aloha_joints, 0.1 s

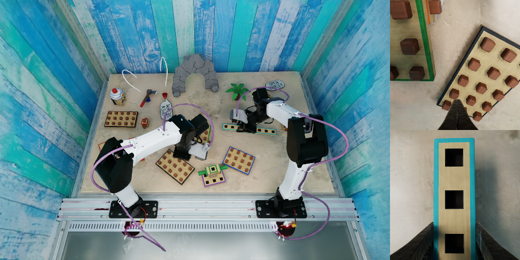R joints 10 109 73 -42 -28 -70, 365 -162 48, 8 50 -86, 99 -14 2, 31. L joints -48 96 74 -68 -6 54, 212 95 96, 7 7 -99, -98 21 -5, 0. Camera -152 25 943, 49 2 -87, 0 -100 -2
[-0.838, 1.683, 1.295, -1.189, -0.105, 0.940, 0.00, 0.168, 1.910, 1.273, -0.736, -0.497, -1.221, 0.34]

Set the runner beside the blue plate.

[-0.838, 1.683, 1.295, -1.189, -0.105, 0.940, 0.00, 0.169, 1.916, 1.273, -0.737, -0.497, -1.213, 0.00]
